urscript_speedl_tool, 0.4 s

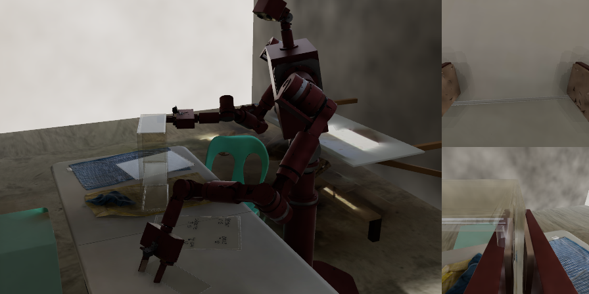R -253 647 2106, -100 1 -8, -8 0 100, 3. L -221 935 1412, -35 88 -32, -68 0 73, 73. Base. Head 22 60. Camera 951, 0 34 94, 100 0 0

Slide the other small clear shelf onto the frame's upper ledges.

speedl(in_tool([-0.001, 0.000, 0.000, 0.00, 0.00, 0.00]), a=5) # right
rq_move(255) # right
speedl(in_tool([-0.052, -0.001, -0.028, -0.17, -0.01, 0.31]), a=5) # left
rq_move(0) # left
set_base([0.000, 0.000, 0.000])
set_head([0.00, 0.00])
